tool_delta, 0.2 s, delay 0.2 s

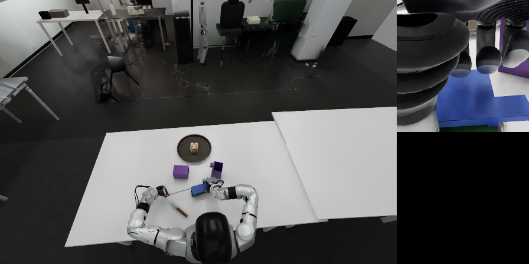R 29 1010 381, -25 96 -12, 23 -7 -97, 51, tips -10 -71 134, -11 -135 132, 4 -79 86, 19 -84 84, 33 -87 74. L -215 1020 338, 59 75 -29, -22 50 84, 13, tips -10 82 132, -12 109 132, -1 79 85, 14 83 83, 28 83 77. Camera 1062, -1 77 64, 100 2 0

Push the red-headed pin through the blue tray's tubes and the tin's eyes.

R500500500500500500454t500500500i500500500m500500500r500500500 L493500503500499501487t500500500i500500500
